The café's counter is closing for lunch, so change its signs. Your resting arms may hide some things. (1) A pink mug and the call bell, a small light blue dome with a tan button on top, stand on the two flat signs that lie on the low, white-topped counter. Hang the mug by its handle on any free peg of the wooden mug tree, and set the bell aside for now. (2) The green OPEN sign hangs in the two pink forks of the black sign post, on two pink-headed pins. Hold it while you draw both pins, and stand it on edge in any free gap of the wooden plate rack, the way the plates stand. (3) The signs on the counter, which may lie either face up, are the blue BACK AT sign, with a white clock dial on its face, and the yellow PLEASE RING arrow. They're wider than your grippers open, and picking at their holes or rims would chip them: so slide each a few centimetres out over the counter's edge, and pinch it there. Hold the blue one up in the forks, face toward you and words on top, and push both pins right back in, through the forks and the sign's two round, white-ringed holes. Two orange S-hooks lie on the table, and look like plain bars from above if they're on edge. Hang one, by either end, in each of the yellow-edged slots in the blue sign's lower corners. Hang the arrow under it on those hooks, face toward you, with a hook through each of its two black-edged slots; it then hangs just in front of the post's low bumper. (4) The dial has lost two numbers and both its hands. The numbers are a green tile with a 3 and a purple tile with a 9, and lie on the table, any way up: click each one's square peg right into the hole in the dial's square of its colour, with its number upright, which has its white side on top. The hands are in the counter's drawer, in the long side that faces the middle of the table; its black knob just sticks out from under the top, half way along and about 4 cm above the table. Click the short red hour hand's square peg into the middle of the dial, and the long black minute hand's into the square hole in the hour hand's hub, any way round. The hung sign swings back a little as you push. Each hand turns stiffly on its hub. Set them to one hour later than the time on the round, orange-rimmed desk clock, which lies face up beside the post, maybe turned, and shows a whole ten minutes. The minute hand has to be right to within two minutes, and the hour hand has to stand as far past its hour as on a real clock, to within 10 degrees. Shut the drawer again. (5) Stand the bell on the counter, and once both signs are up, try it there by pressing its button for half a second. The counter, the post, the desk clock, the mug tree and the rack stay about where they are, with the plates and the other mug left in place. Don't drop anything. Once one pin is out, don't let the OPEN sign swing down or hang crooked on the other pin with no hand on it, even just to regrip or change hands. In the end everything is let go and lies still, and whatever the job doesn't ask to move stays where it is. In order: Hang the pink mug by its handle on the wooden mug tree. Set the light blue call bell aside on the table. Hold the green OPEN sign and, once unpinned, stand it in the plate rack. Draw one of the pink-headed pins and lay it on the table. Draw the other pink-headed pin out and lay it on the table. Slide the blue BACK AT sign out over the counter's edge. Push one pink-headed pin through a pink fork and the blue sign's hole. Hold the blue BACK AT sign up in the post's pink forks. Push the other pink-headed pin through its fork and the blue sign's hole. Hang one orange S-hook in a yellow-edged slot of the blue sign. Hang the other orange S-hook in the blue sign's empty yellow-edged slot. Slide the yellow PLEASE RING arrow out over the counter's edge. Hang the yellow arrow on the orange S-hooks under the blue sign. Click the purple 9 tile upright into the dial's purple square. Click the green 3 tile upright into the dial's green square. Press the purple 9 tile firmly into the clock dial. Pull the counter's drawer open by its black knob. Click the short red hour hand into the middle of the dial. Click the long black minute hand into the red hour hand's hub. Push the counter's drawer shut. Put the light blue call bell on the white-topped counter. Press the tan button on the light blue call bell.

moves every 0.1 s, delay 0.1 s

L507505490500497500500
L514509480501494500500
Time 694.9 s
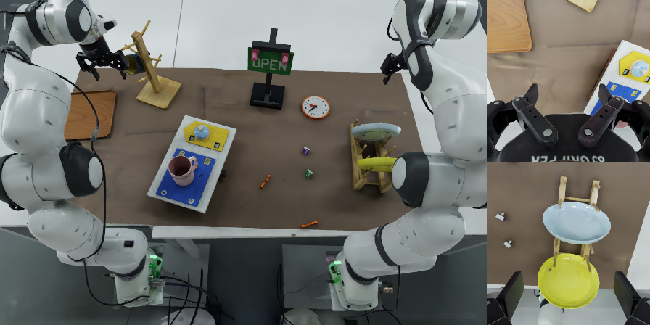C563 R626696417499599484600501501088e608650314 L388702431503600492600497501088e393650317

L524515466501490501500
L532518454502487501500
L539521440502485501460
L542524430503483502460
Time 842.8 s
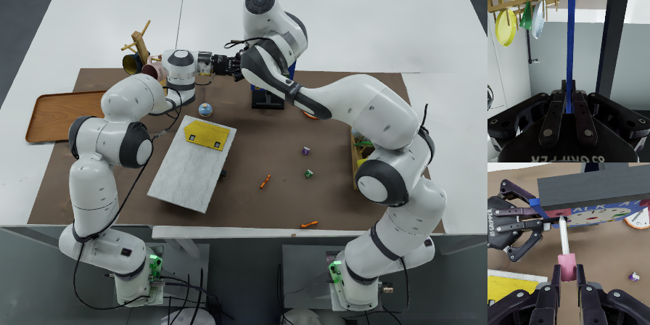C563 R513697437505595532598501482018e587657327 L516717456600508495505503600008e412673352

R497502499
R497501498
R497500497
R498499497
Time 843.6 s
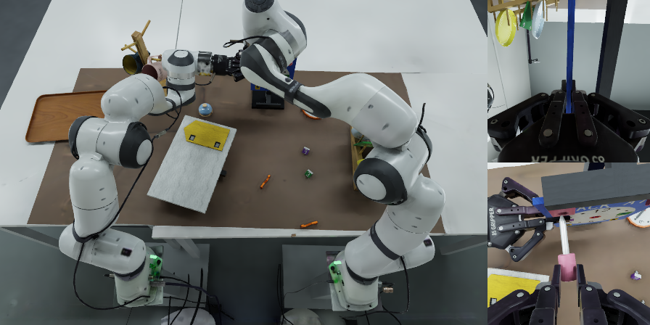C563 R512697437504595531598502482018e586658328 L516717456600508494505503600008e412673352

hold
R501500503
R501500506
R501500509
R501501512
R501501513
R501501514
R501500515
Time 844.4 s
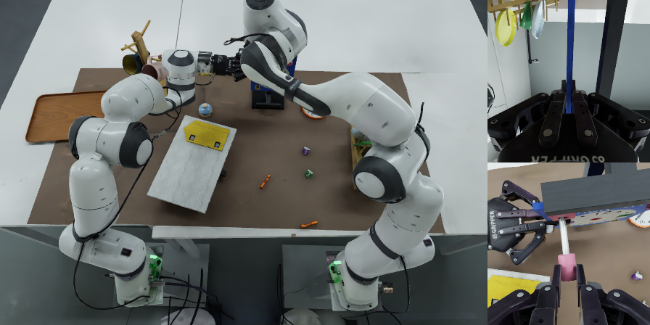C563 R512697439503595530598502482018e586659329 L516717456600508494505503600008e412673352

R501500515
R500501513
R500502511
R500502509503500498490
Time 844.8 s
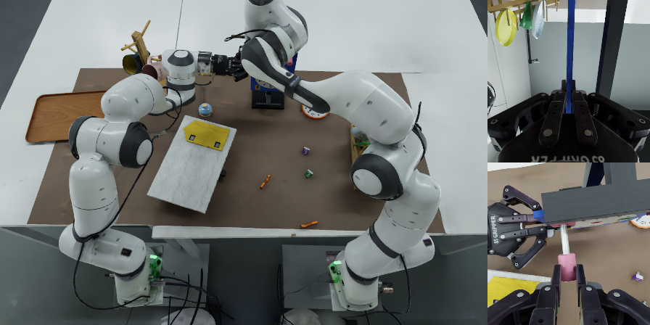C563 R512697441502596529598503481017e585660331 L516717456600508494505503600008e412673352

R500502508503500498490
R500502507503500498490
R500502507503500498490
R500501507
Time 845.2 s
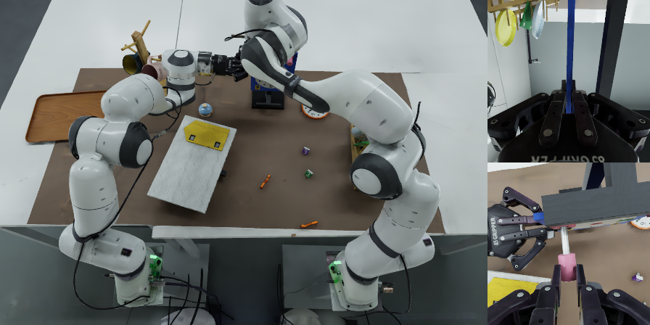C563 R512697441503596529598503482017e585661332 L516717456600508494505503600008e412673352

R500501506
R500501505
R500500504
R500500502
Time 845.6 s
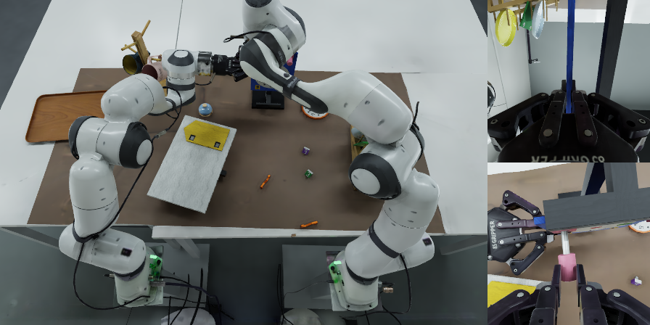C563 R512697442504595531598502482017e585661332 L516717456600508494505503600008e412673352

hold
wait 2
R500500504
R501500507
R501500508
